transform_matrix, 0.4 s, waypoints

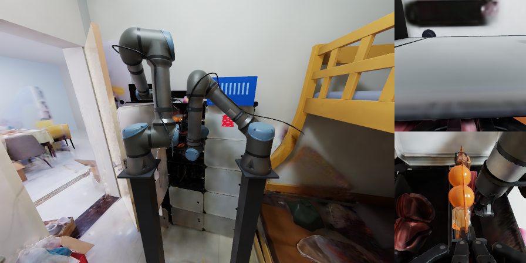R 442 118 174, 85 51 9, -8 -5 100, 4. L 638 211 230, 96 -21 -17, -21 -98 0, 16. Camera -562 6 387, 95 0 -30, 0 -100 0
right matrix: -0.515 -0.075 0.854 0.442 0.857 -0.047 0.512 0.118 0.001 0.996 0.089 0.174; gripper: 0.004
left matrix: 0.167 -0.209 0.963 0.638 -0.041 -0.978 -0.205 0.211 0.985 -0.005 -0.172 0.230; gripper: 0.016

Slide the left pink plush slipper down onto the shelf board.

right matrix: -0.637 -0.011 0.771 0.330 0.770 -0.055 0.636 0.108 0.036 0.998 0.043 0.185; gripper: 0.000
left matrix: 0.167 -0.209 0.963 0.639 -0.041 -0.978 -0.205 0.212 0.985 -0.005 -0.172 0.230
